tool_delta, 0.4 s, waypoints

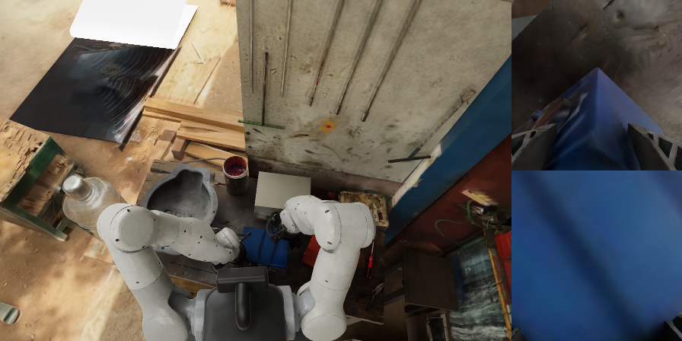R 97 1172 401, -13 99 1, -59 -8 80, 62. L -63 1166 325, 20 97 14, -59 0 81, 53. Camera 1329, -1 86 52, 100 1 0

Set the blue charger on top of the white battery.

R507512477498504499489 L464509474500493501490
